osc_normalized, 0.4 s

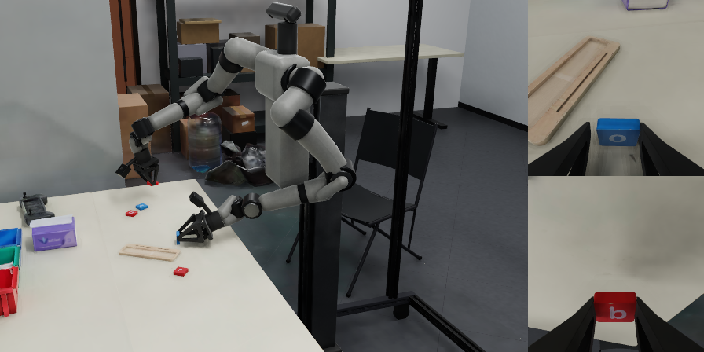R 398 -392 56, -24 -7 -97, 37 -93 -2, 30. L 386 30 27, 91 -18 -36, -20 -98 0, 39. Base. Camera 730 1684 830, -33 -88 -34, -94 35 0

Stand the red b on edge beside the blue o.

[-0.010, 0.205, 0.099, 0.100, -0.145, 0.218, 1.00, 0.011, -0.008, 0.262, -0.011, -0.014, 0.000, 0.08, 0.000, 0.000, 0.000]
